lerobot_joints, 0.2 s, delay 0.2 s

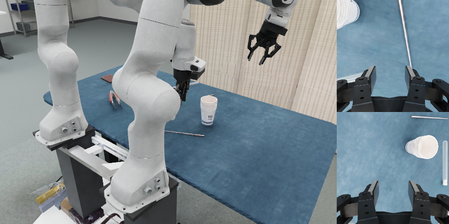R joints -11 17 1 -92 11 95 95, 592 -298 310, -19 24 -95, -44 85 30, 40. L joints -11 5 -38 -137 11 139 -29, 331 -113 151, 5 6 -100, -95 -29 -6, 40. Camera -465 -772 664, 64 59 -48, 68 -74 0
{"right_j1.pos": -10.6, "right_j2.pos": 17.4, "right_j3.pos": 1.2, "right_j4.pos": -91.5, "right_j5.pos": 11.5, "right_j6.pos": 95.5, "right_j7.pos": 95.4, "right_grip.pos": 47, "left_j1.pos": -10.8, "left_j2.pos": 4.5, "left_j3.pos": -38.0, "left_j4.pos": -137.2, "left_j5.pos": 10.8, "left_j6.pos": 139.3, "left_j7.pos": -29.3, "left_grip.pos": 47}

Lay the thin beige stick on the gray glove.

{"right_j1.pos": -10.6, "right_j2.pos": 17.4, "right_j3.pos": 1.3, "right_j4.pos": -91.5, "right_j5.pos": 11.5, "right_j6.pos": 95.5, "right_j7.pos": 95.4, "right_grip.pos": 48, "left_j1.pos": -12.2, "left_j2.pos": 10.0, "left_j3.pos": -37.8, "left_j4.pos": -136.3, "left_j5.pos": 11.1, "left_j6.pos": 143.1, "left_j7.pos": -38.2, "left_grip.pos": 47}
